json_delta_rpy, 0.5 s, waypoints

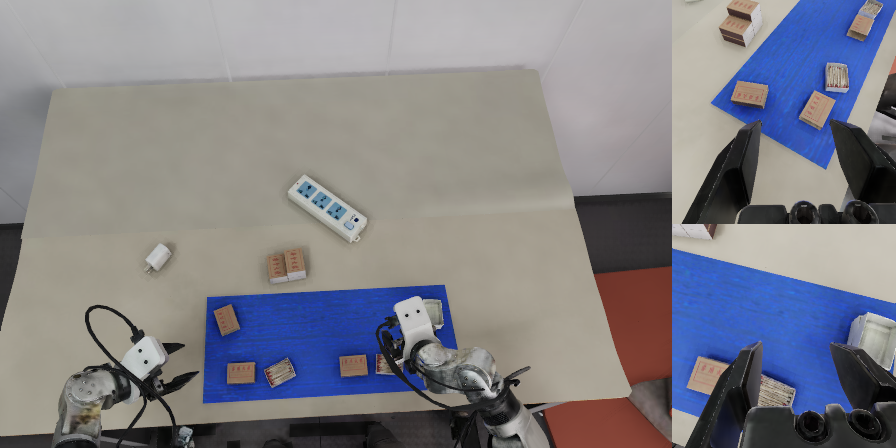R 306 -101 84, 59 25 -77, 37 -93 -2, 49. L 242 264 120, 43 -66 -62, -83 -56 1, 49. Camera 60 19 1020, 44 -1 -90, 0 -100 1

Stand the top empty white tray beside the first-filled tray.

{"right": {"position": {"x": 13.7, "y": -47.0, "z": -6.5}, "rotation": {"roll": -0.8, "pitch": 1.4, "yaw": -13.0}, "grip": 0.62}, "left": {"position": {"x": 0.5, "y": 0.0, "z": -0.4}, "rotation": {"roll": 0.0, "pitch": -0.1, "yaw": 0.1}, "grip": 0.61}}
